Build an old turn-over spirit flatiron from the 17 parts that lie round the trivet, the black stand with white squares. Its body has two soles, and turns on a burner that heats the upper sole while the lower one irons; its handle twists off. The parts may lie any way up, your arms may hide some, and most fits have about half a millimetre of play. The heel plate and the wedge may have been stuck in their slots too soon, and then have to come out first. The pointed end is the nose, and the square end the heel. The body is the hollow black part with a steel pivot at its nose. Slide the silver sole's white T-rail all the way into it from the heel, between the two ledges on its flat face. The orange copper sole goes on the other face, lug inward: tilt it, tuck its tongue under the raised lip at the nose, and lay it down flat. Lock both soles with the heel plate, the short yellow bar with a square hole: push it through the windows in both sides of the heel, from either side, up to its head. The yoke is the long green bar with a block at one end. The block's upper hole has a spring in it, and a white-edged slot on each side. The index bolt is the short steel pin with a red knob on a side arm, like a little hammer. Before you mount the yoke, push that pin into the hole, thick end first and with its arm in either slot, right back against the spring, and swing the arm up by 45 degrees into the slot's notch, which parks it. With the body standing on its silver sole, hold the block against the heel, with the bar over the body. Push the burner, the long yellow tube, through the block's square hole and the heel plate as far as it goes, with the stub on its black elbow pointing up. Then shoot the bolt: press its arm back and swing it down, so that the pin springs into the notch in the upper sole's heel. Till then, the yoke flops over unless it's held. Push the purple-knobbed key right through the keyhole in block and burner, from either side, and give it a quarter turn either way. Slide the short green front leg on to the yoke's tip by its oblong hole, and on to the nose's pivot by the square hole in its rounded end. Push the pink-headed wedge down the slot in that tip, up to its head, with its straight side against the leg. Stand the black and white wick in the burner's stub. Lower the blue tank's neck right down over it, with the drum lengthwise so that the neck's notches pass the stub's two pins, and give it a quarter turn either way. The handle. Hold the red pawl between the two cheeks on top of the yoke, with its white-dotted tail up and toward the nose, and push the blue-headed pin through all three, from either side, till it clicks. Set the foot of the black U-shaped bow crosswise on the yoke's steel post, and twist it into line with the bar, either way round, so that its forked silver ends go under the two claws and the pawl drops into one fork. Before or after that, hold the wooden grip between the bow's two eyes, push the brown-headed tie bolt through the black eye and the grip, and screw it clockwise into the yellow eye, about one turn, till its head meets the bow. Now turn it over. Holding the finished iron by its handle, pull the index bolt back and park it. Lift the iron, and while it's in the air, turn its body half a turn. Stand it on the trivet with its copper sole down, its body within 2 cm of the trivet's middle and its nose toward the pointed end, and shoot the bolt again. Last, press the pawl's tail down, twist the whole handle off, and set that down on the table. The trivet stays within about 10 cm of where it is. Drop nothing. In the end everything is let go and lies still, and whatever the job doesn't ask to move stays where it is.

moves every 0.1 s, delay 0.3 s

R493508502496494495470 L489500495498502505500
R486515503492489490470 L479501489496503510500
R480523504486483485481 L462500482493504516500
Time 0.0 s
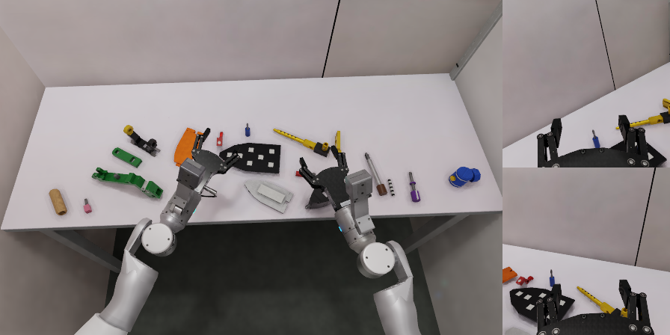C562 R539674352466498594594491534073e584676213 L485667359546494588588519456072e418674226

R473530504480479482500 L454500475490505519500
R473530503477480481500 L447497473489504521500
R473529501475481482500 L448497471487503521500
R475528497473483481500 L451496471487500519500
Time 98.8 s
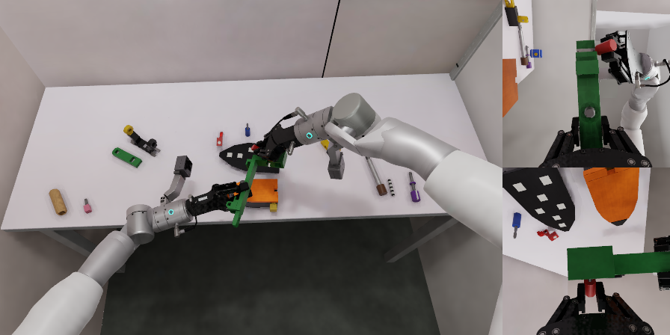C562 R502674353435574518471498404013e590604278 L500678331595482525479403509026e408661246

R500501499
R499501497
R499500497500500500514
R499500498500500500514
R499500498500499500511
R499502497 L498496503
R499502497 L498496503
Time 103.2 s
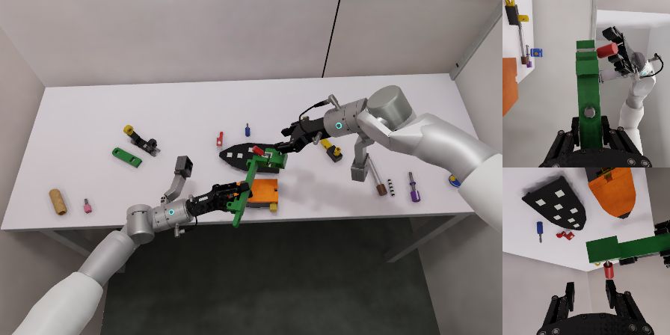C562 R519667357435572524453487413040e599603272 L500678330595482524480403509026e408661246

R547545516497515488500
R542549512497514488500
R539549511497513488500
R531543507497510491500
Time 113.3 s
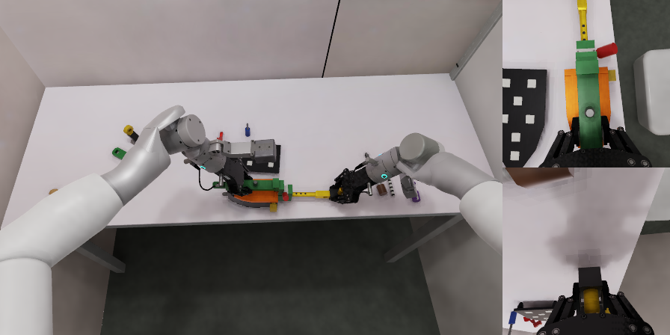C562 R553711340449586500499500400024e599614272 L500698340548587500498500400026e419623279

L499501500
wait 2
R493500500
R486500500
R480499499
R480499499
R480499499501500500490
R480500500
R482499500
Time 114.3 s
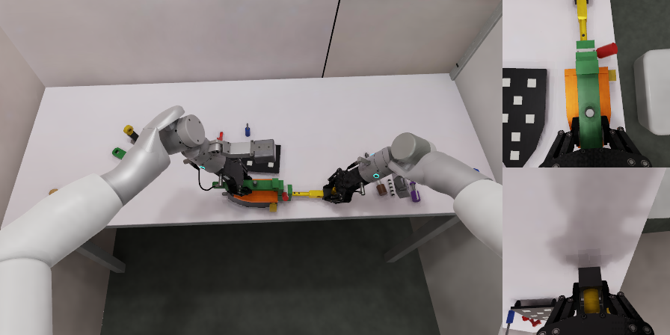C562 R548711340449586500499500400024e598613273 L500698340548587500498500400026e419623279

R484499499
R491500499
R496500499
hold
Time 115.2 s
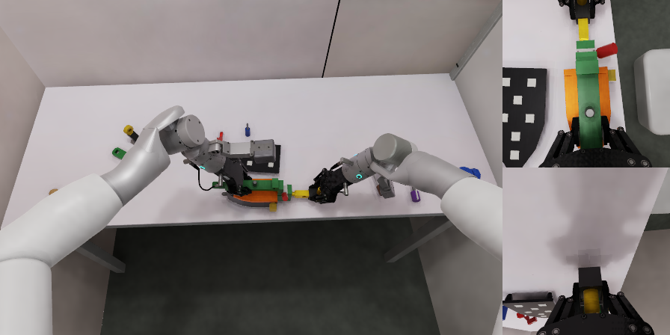C562 R539711340449586501499501400024e595613275 L500698340548588500499500400026e419623279

R494500500
R488500501
R484499501
R485500501
R485499501500499500490
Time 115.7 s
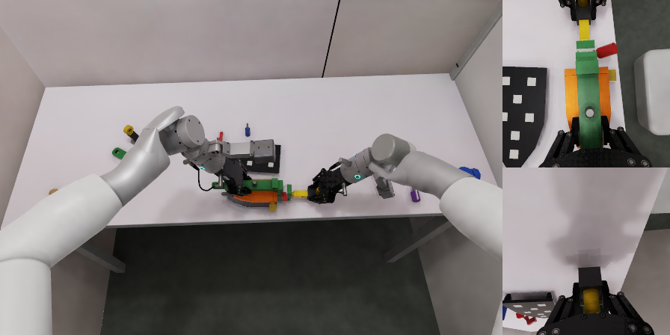C562 R538711340449586501499500400024e595613275 L500698340548588500499500400026e419623279

R484499500
R492500500
R498500501
R500500501
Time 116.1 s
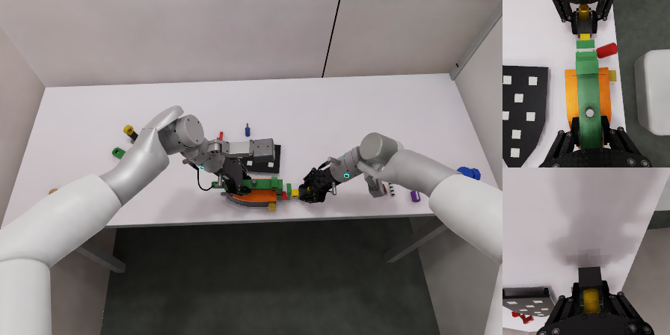C562 R532711341450586500499500400024e592613276 L500698341548588500500500400026e419623279

hold
R500500500
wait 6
R494500500
R488500500
R486500500
R489500500
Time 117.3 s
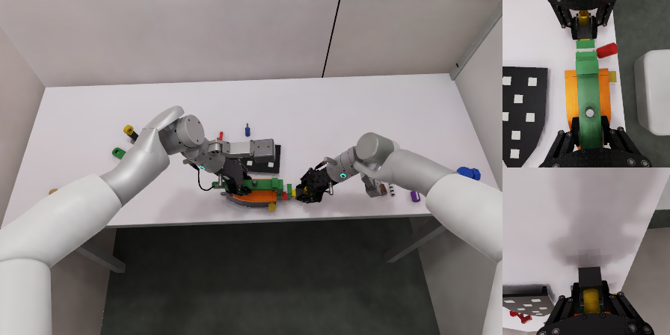C562 R530711341450586500499500400024e591613277 L500698341548588500499501400026e419623279

R494500500 L499500500
R495499500 L498500500
R496499500
R497499500
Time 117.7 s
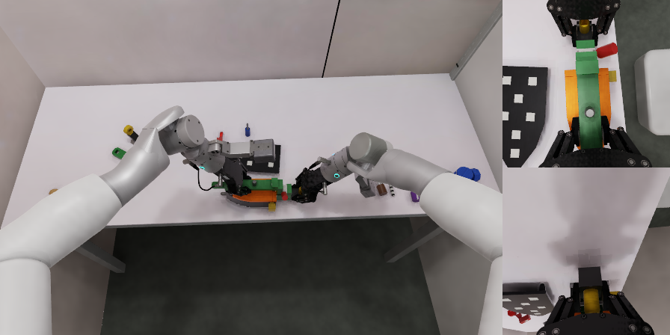C562 R527711341450587500499500400024e590613278 L500698341548588500500501400026e419623279

R497499500
R497499500
R497499500
R498500500
R498500500 L499501500
L498501500500500499490
L498501500
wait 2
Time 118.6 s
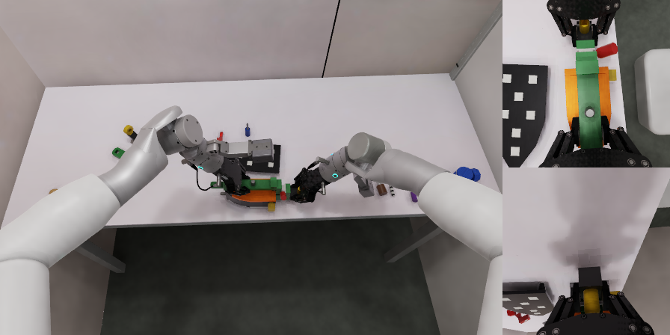C562 R526711341450587501499500400024e590613278 L499698341548588500499501400026e418623278

hold
R500499500500500500514
R500499500500500500511
R500500500500500500509
R502502499
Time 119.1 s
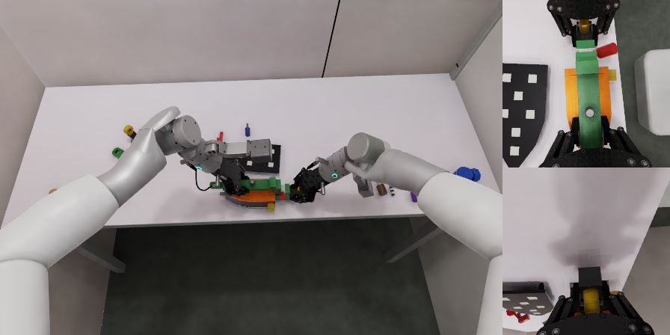C562 R526711341450587500500500400024e590614278 L498698341549587500499500400026e418623278

R504503499
R505503499
R505503499
R511492499
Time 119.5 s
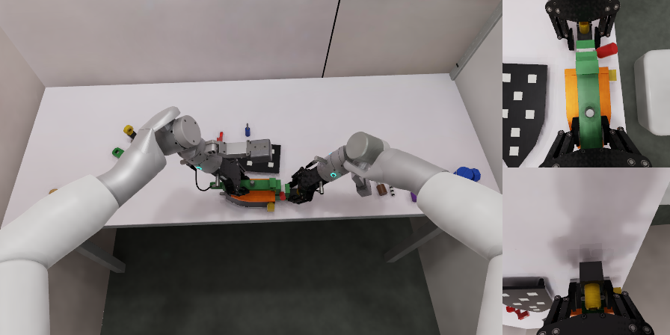C562 R525710341449586501500501400034e590613278 L498698341549587500499500400026e418624278

R517482499
R515477504499508503495
R508478506498515508495
R501480509496521511500
R496481512495526514500
R493483513494530513500
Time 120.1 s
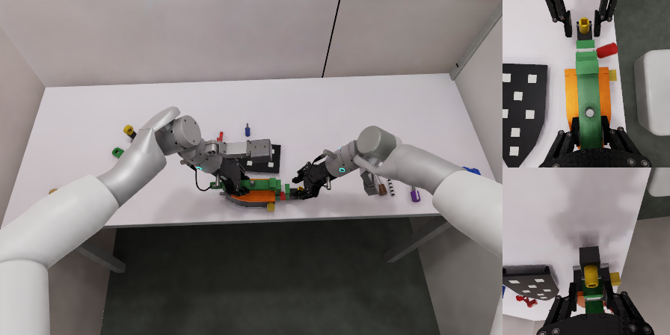C562 R527702342445583504492499400031e595610275 L498698341549587500499500400026e418624278

R493483513493531511500
R491483509494527505500
R492487507495524500500
R490491500495520497500
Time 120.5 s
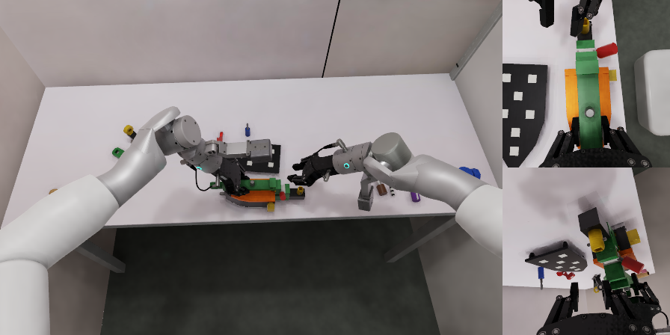C562 R524693349435572524454487412029e603612269 L498698341549587500499500400026e418624278

R491495495495518494500
R491499488494517494500
R490500483492516496500
R495503477489517497500
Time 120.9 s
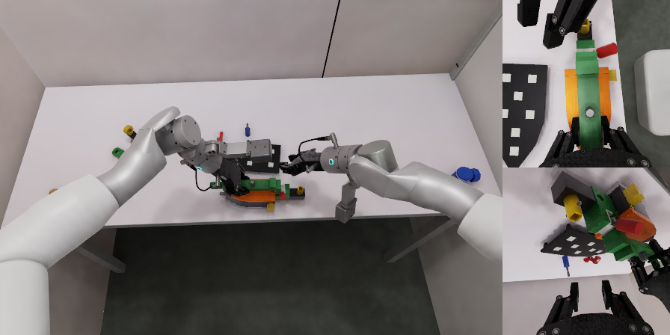C562 R520687353446574541426481435029e605612267 L498698341549587500499500400026e418624278

R497502474488519497500
R500504470487519493500
R502505467487518491500
R504502473489515488500e483499513
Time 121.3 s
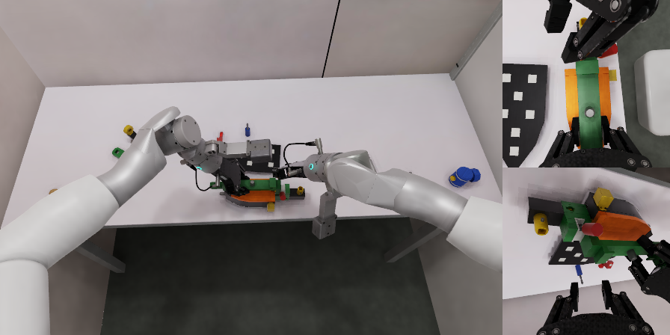C562 R517686346462582543410478462029e603613269 L498698341549587500499500400026e418624278

R505502478490512485500e476495516
R502501486494508488500
R504501493497504490500
R505502497498502494500
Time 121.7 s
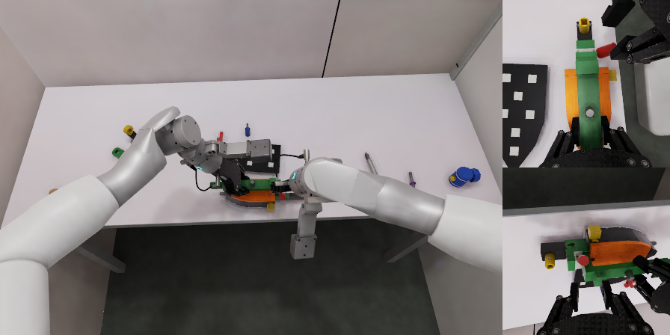C562 R518688334485593533401487491029e598612273 L498698341549587500499500400026e418624278

R504501501e496489502
R505502502e499490501
R505501502
R504502501
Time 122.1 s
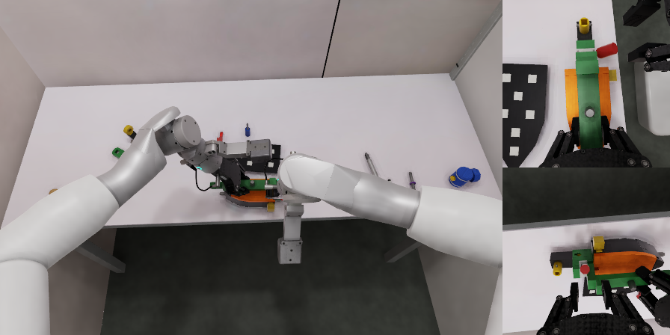C562 R517687330496596529400497497029e592610277 L498698341549587500499500400026e418624278

R504502501
R504502501
R504502501
R504502500
R503501501
R502501501
hold
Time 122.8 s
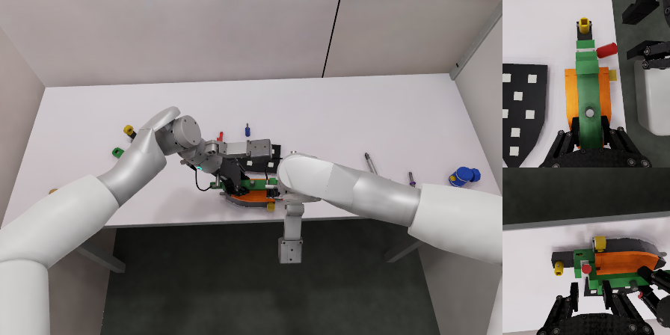C562 R518688331497596529400498497029e591608277 L498698341549587500499500400026e418624278

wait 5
R500508503
R500517505
R499522504
R499521504e490496505
R499517503e490492505
R502512505
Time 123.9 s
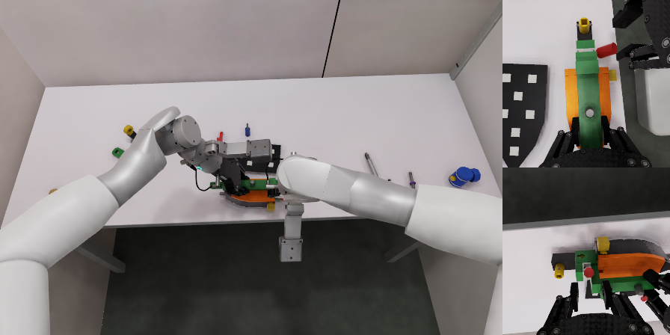C562 R518692333497595530400498497029e590609278 L498698341549587500499500400026e418624278

R500506502500501499471
R500503500500501499471
R499501499500500500484
R499501499500500500488
